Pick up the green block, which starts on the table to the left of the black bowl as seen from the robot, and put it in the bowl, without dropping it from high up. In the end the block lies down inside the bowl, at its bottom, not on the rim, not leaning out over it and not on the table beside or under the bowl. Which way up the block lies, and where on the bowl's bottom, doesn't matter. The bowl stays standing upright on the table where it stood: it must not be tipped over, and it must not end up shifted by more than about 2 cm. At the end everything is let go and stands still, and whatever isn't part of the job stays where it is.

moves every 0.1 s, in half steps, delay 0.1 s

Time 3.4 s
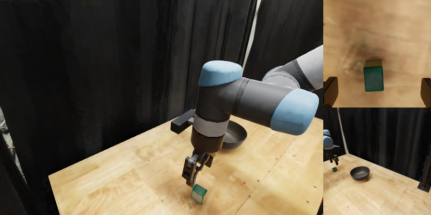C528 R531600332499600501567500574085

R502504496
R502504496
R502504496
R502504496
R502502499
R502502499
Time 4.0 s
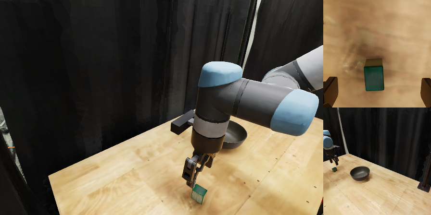C528 R531600331500600500567500574085

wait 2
R501512495500498500500
R502526487500496500500
R503544485499494498500
R503554485499492498500
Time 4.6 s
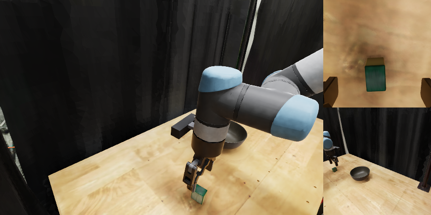C528 R531603330500600500566500575085

R502554492500492500500
R501548495500494500500
R500534500
R500524500
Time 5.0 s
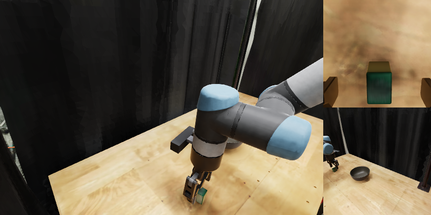C528 R532612329500600500563500577085

R500514500
R500510500
R500504500
R500500500
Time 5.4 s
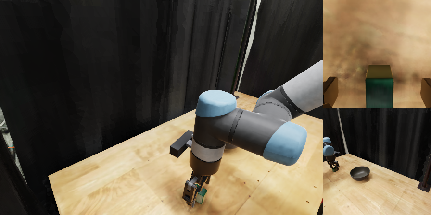C528 R531615329501600500563500578085

R500498500501500502460
R500498500501500502460
R500498500500500500460
R500496500500500500460
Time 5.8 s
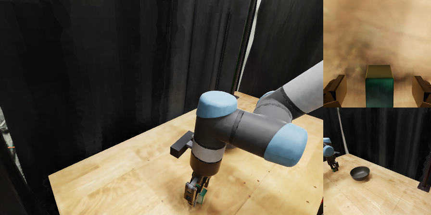C528 R532615329500600500563500578060

R500498500500500500460
R498498501501500502460
R498498501500500500472
R500500500500500500474
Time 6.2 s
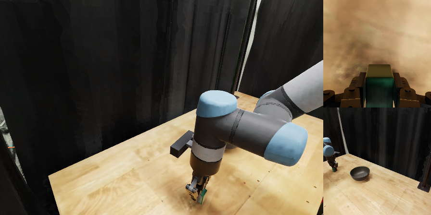C528 R532615329500600500563500578026

R500500500500500500474
R500500500500500500474
hold
hold
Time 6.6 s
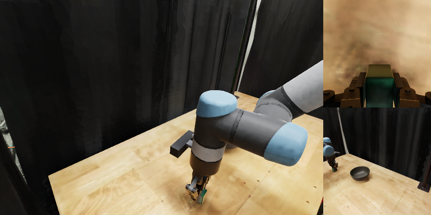C528 R532615329500600500563500578026

hold
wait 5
R501482502
R502464503
R510436517
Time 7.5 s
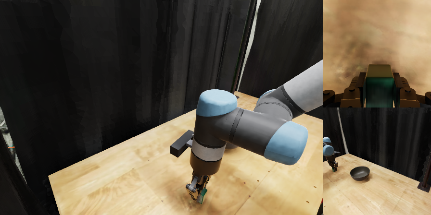C528 R532613329500600500563500578026

R516420530
R534412561
R546414582
R561432603
